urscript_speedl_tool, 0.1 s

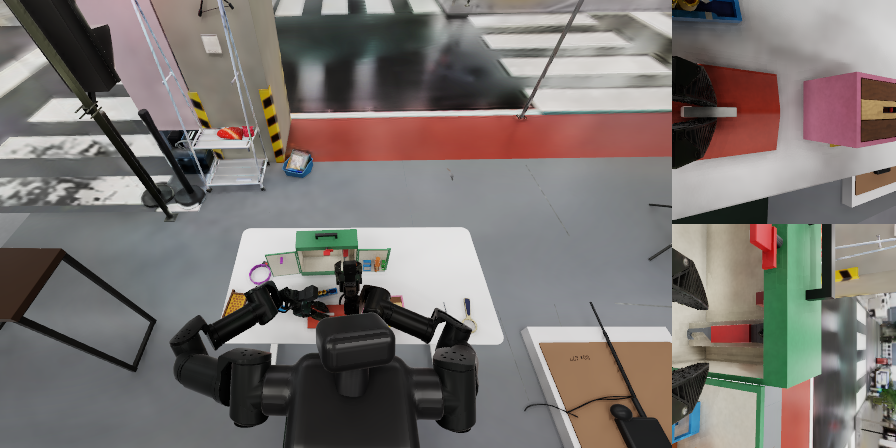R 23 1095 650, -3 42 91, 100 0 3, 50. L -68 1228 476, 66 75 2, 2 0 -100, 10. Camera 1263, -2 79 62, 100 2 0

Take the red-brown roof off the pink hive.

speedl(in_tool([0.000, 0.000, 0.000, 0.00, 0.00, 0.00]), a=5) # right
rq_move(118) # right
speedl(in_tool([-0.004, -0.001, -0.002, 0.00, 0.00, 0.00]), a=5) # left
rq_move(255) # left
